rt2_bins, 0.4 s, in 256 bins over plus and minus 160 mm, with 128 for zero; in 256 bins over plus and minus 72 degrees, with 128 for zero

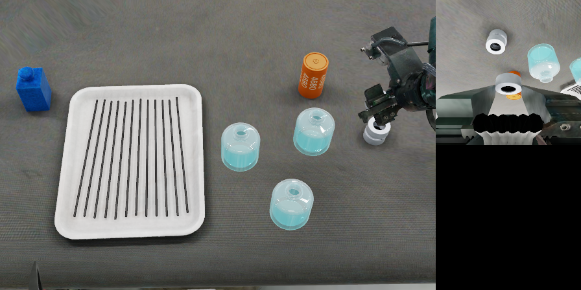R 583 -273 132, 52 27 -81, -49 87 -2, 39. L 247 260 216, 100 0 -10, 0 100 -4, 87. Camera -3 -9 879, 55 1 -83, 1 -100 0

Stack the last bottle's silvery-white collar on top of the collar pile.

0 137 113 81 128 129 124 172 128 128 128 128 128 128 0
